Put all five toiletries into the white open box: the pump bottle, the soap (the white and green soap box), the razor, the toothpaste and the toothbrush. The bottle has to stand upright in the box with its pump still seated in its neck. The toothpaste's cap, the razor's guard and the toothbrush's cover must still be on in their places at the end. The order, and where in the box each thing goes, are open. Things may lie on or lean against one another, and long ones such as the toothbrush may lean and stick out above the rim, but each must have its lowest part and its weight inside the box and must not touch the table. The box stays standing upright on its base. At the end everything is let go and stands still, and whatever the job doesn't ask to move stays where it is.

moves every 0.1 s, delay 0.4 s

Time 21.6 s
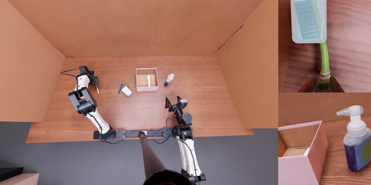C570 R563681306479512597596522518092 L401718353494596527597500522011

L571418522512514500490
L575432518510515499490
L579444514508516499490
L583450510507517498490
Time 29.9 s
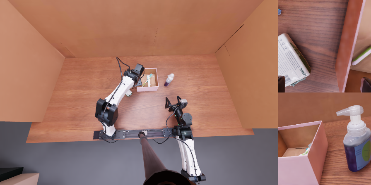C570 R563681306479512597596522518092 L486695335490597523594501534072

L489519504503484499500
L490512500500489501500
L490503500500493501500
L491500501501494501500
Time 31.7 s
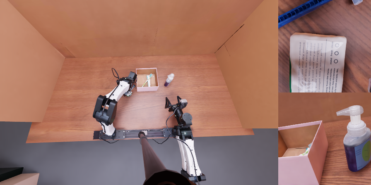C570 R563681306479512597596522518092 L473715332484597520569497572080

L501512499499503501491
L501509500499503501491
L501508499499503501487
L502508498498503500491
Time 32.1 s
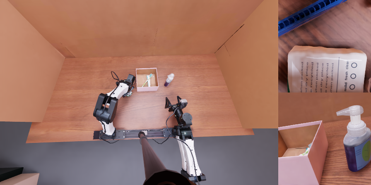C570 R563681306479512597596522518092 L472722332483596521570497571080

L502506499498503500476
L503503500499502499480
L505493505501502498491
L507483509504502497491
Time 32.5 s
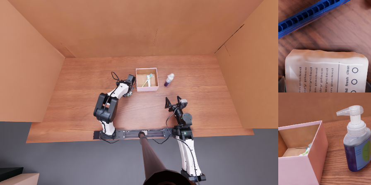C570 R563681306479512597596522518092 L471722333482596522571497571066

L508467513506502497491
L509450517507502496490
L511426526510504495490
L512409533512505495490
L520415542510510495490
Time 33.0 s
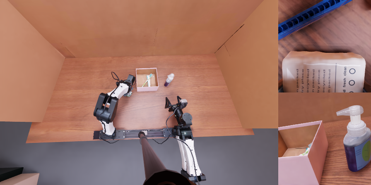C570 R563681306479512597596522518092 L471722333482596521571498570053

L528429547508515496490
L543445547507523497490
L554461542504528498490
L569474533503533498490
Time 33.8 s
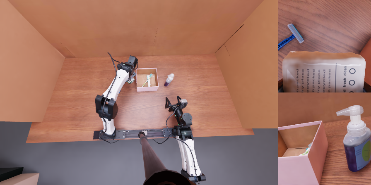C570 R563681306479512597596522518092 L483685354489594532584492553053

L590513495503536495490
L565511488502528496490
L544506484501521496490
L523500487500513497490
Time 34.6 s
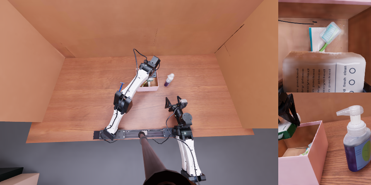C570 R563681306479512597596522518092 L523693357512593535599487500053

L513483494502505496490
L512484495502505496490
L510484496502503496490
L506485499503502497490
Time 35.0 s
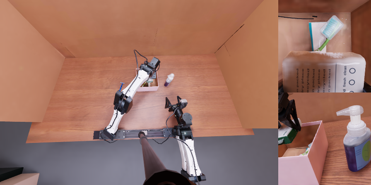C570 R563681306479512597596522518092 L523694356512593534599488498053

L502489501502500498490
L500495502
hold
hold
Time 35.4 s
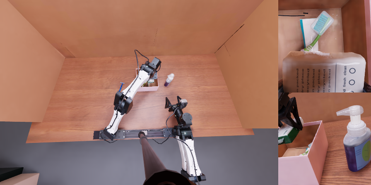C570 R563681306479512597596522518092 L526691355516593534599485494053

L499503501
L499504501
L499505500
L499504501
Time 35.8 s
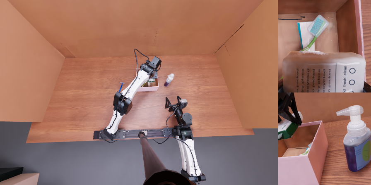C570 R563681306479512597596522518092 L526689355518592536598484493053

L499505501
L499505501
L499505501
L499505501
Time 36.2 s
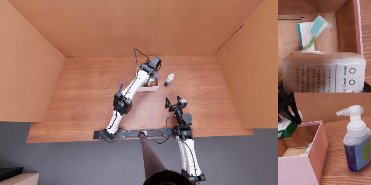C570 R563681306479512597596522518092 L526688355518592536598484493053

L498521498497500502490
L498538495495500502490
L497554491494500503490
L495561486493500503490
L496562487494500503490
L498562488495500503490
L501543492498500501490
L502529494499500500490
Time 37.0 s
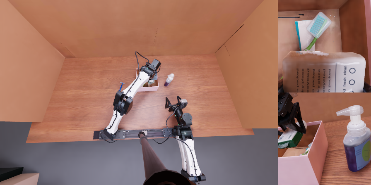C570 R563681306479512597596522518092 L527701355517593534599484494053

L501519493
L500515493
L499514491497500501490
L499514491497500501490
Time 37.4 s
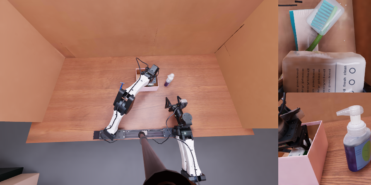C570 R563681306479512597596522518092 L527711355518592535598484493053

L499514491497500502490
L499513492497500501490
L499510493
L500508495
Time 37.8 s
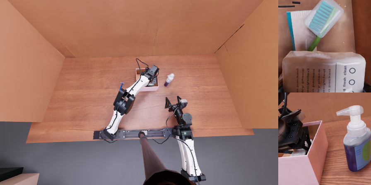C570 R563681306479512597596522518092 L527712356518592536598483493053

L500504498
L501502499
hold
hold
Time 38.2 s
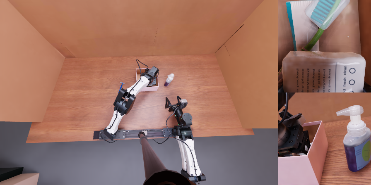C570 R563681306479512597596522518092 L527715354517593534598484494053

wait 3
L501495502501500500514
L502490503502500499510
L503484505503500498505
L504478506504500497500
L504458508506500496500
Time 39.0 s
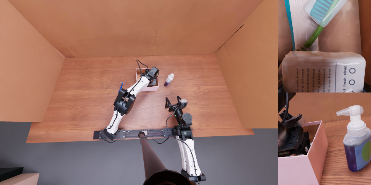C570 R563681306479512597596522518092 L527715353518593533598484494056

L505436509507500495500
L496414507508501496500
L488398506509501495500
L466406499509502497495
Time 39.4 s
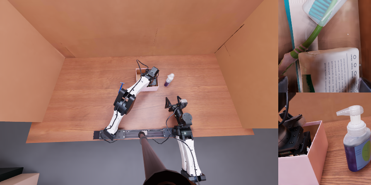C570 R563681306479512597596522518092 L527715353517593533599484494062

L448420494508504500495
L427444491507505503493
L418465490506507506495
L418484489506509506492
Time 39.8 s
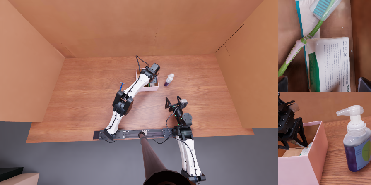C570 R563681306479512597596522518092 L525697350517593532598484493060

L421494489506511506494
L424504488506512506493
L428512489506512506495
L433522489506512506494
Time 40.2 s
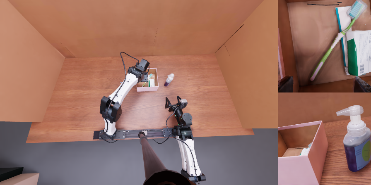C570 R563681306479512597596522518092 L504687347515592535599488490052

L438529490506512506500
L447541491503512505495
L455550492501512504500
L472540497502510503500
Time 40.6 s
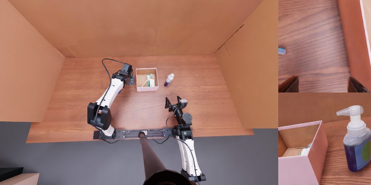C570 R563681306479512597596522518092 L477695344511592538598495483041

L485532501502508502500
L495517501501506501500
L496505500501504501500
L494500500
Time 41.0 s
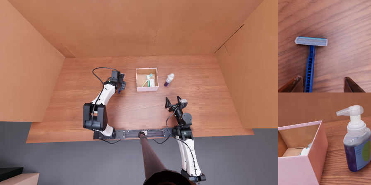C570 R563681306479512597596522518092 L462709342511591541597499476037

L494499500
L494498500
L494498501
L495498501
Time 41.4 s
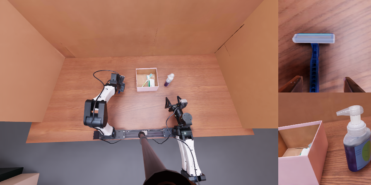C570 R563681306479512597596522518092 L461715342512590541596501471037

L497498500
L499498500
L500498500
L500497501
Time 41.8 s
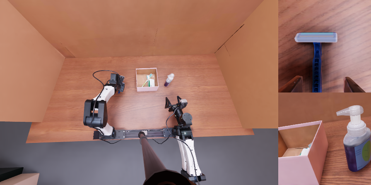C570 R563681306479512597596522518092 L460716342512590541596501470037

L499498501
L500498501
L500497501
L500498501
L500498501
L500498501
L500498501
L501501512497499501500
L502505524494499503500
L501516521494499503500
L499528506495499503500
L499529496495499503500
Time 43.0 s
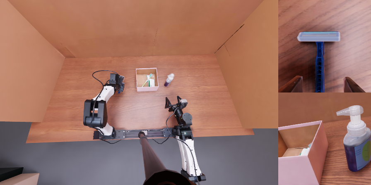C570 R563681306479512597596522518092 L460716342512591539595501470037

L499526496497499503500
L499525495497499503489
L498525494496499502489
L498521495496499502487
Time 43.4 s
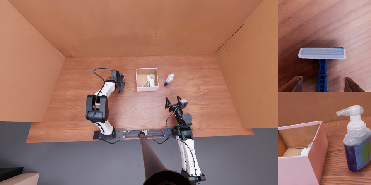C570 R563681306479512597596522518092 L460719347511593536595500470037

L499517496497499502492
L500508498499499502483
L500502500500499502487
L500490505502499502500
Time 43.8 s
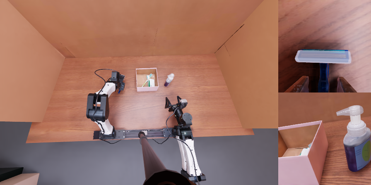C570 R563681306479512597596522518092 L460722347511593536595500470022

L500478510504499502500
L500464515505499501500
L501451523507499501500
L510442535507498499500
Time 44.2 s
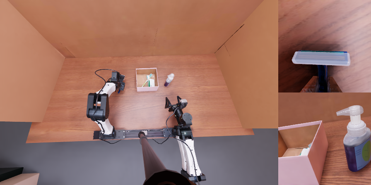C570 R563681306479512597596522518092 L460722347511592537595501470008

L519441540505497498500
L531439541504496495500
L542444536502495494500
L550454529499494492500
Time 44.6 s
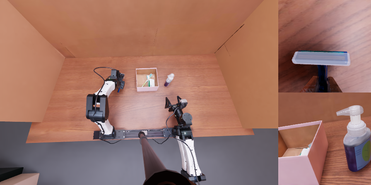C570 R563681306479512597596522518092 L460713350511593536596500470008

L555457526499493491500
L561463522498492489500
L567468518498491488500
L574482511497490487500
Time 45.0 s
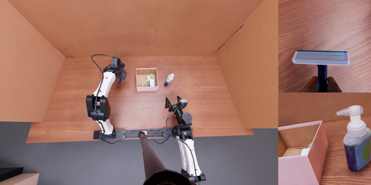C570 R563681306479512597596522518092 L470690361514591539596497473008

L579495506496489486500
L582511499495488486500
L582523496494488487500
L576536491493487488500
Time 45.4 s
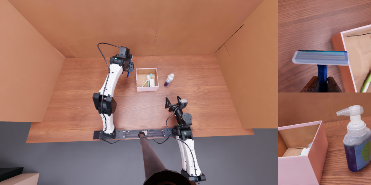C570 R563681306479512597596522518092 L489676367521589540597487479008

L570544489493487490500
L548541489494488493500
L530539491494490496500
L512531495495492499500
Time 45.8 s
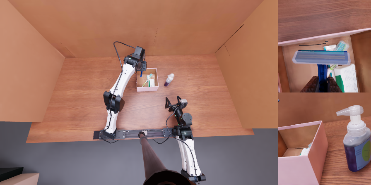C570 R563681306479512597596522518092 L515679366531586540595473487008

L504521498497494501500
L503515498498496502500
L503512499499497502500
L503511499499498502500
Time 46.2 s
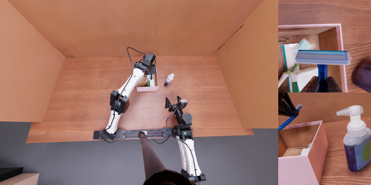C570 R563681306479512597596522518092 L528686363536584540593463495008

L503511499
L504511498
L503510498
L502510499
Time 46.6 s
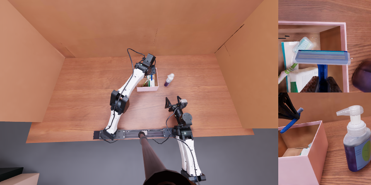C570 R563681306479512597596522518092 L527687364535585540593463497008

L500508500
L499505501
hold
hold
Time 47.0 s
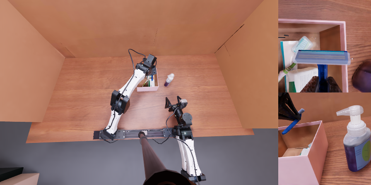C570 R563681306479512597596522518092 L529688363534585540593464498008

hold
L501518501499499501500
L501537501498498502500
L503554499496498503500
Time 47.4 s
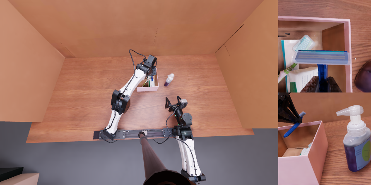C570 R563681306479512597596522518092 L528690363533586540594465499008

L505561496495498504500
L507553496497499503500
L507542497
L506517501502500499500
L504498504504500497500
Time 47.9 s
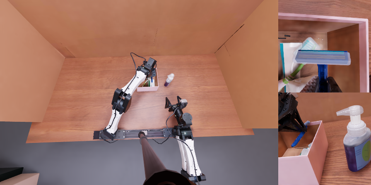C570 R563681306479512597596522518092 L529704364531587539594466501008

L502493502503500498500
L500492500
L500491499
L500491499
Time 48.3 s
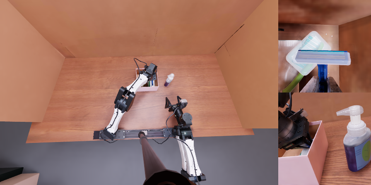C570 R563681306479512597596522518092 L532714365531586540594466501008

L500491499
L500491499
L500491499
L500491499
L500491499
L500491500
L500492501
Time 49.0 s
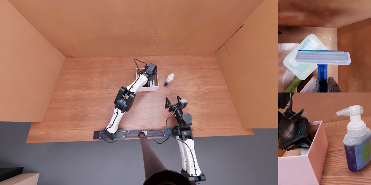C570 R563681306479512597596522518092 L532714365532586541594465500008

L501492501
L501493502
L501494502
L501495502
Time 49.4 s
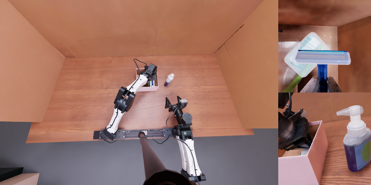C570 R563681306479512597596522518092 L532714365532586541594465500008

L501495502
L501496502
L501497502
L501498502
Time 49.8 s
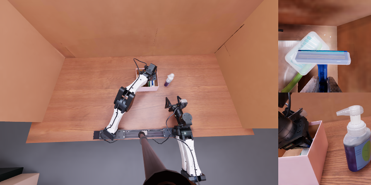C570 R563681306479512597596522518092 L532713364532586541594465500008

L501498502
L501498502
L501498502
L501498502
L501498502
L501498501
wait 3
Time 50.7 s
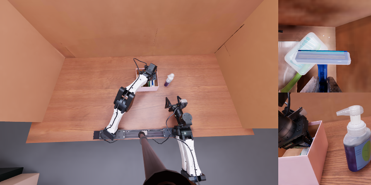C570 R563681306479512597596522518092 L532713365532585541594465500008

R497502505496502499500 L501494502501500499512
R494503509493504498500 L502488504502500499512
R493503516490509496495 L502482505503500498508
R498496522491516495495 L502479505504500498500
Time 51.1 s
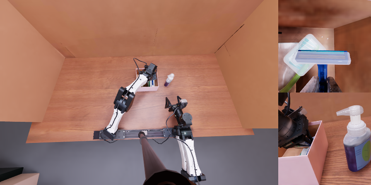C570 R563681306479512597596522518092 L532712365532585541594465500008

R502491528491523494492 L496463502504500498500
R505491532490528494495 L491446500504499498500
R505484538490532496492 L468441492504500502500
R504477542491535498494 L447444487504500506500
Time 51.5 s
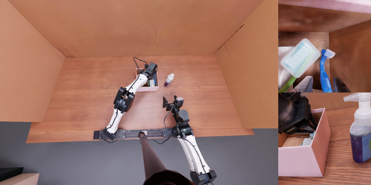C570 R557685310480524595597519516087 L533709366533584543593463499019

R503475545490537500491 L427459482503500510505
R502477547490538501493 L415477482501500514505
R507488545491537503491 L412495481500501516505
R511503543492536504494 L413502479500502517500
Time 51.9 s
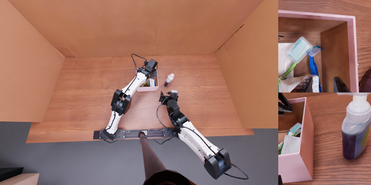C570 R554685321506544589599508490077 L528690362534582546593464496019

R518523527497527506500 L413507478500503517505
R522536516503520506500 L412508478501504517500
R517525504504511504500 L414513479501505516500
R512519496500506500500 L417517480501505516500
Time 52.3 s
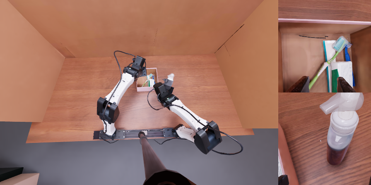C570 R554685334534560573592496460067 L504678357524583550596474497026

R507509496500504499500 L433525485499506514500
R505506498 L449533489496507513500
R505506498 L472531493495506509500
R505506498 L486526493494505505500
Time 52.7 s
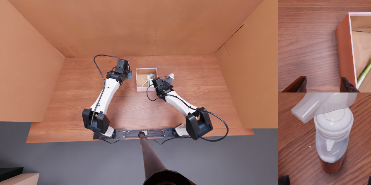C570 R558693340543562565583501444066 L476676350512584554599488495030

R505505497 L494519495495503502500
R504503498 L494518496496501501500
R503500499 L494518496496500500500
R501500500 L494518496495499500500
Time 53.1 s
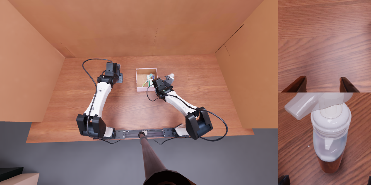C570 R558693340544562565582502443066 L461679348505584554600500491030

L496515496496499499500
L499512498497500499500
L500511498497500499500
L501507500
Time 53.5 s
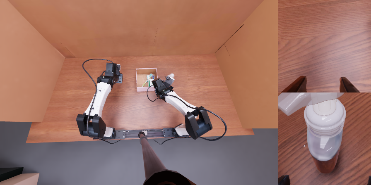C570 R559694339545562564581501442066 L460680347505584554599502489030

L502505501
L501505500
L501503500
hold
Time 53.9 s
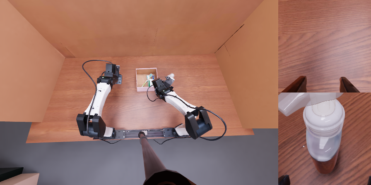C570 R559694339546562564581501441066 L459683346504585552599502489030

hold
hold
R503502513500503501500
R506503527501507501500
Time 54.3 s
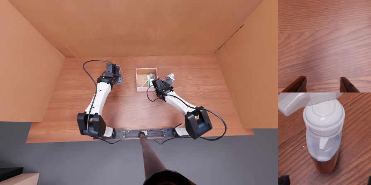C570 R559694339546562564581501441066 L459684346505586551599501489030

R511505534502508502500
R513502535504506502500
R515501531504504502500
R514502529503501501500
R509504521501498500500
R506506513499497500500
